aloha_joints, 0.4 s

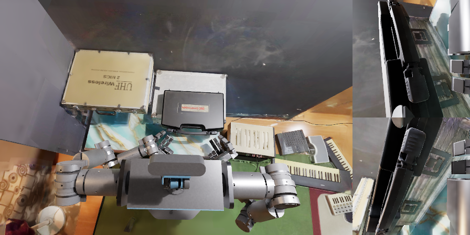R joints 73 -102 43 90 -36 -81 15, 291 -273 204, 90 42 9, 15 -50 85, 83, tips -105 -31 155, -150 -118 152, -129 -140 153, -51 -80 43, -35 -101 42. L joints -109 -101 -25 74 -4 -84 -28, 308 63 207, 85 -51 12, -22 -56 -80, 82, tips -107 40 151, -143 127 148, -121 147 150, -47 84 41, -28 104 41. Camera -13 3 1482, 34 0 -94, 2 -100 1
[-1.903, -1.762, -0.437, 1.297, -0.062, -1.464, -0.489, 0.49, -0.107, 0.040, 0.151, -0.143, 0.127, 0.148, -0.121, 0.147, 0.150, -0.047, 0.084, 0.041, -0.028, 0.104, 0.041, 1.277, -1.781, 0.751, 1.570, -0.625, -1.407, 0.255, 0.51, -0.105, -0.031, 0.155, -0.150, -0.118, 0.152, -0.129, -0.140, 0.153, -0.051, -0.080, 0.043, -0.035, -0.101, 0.042]

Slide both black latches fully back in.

[-1.897, -1.796, -0.431, 1.249, -0.055, -1.449, -0.467, 0.48, -0.107, 0.040, 0.151, -0.143, 0.127, 0.148, -0.120, 0.147, 0.150, -0.047, 0.084, 0.041, -0.028, 0.104, 0.041, 1.283, -1.795, 0.727, 1.529, -0.646, -1.411, 0.286, 0.50, -0.105, -0.030, 0.155, -0.150, -0.118, 0.152, -0.129, -0.140, 0.153, -0.051, -0.080, 0.043, -0.035, -0.101, 0.041]
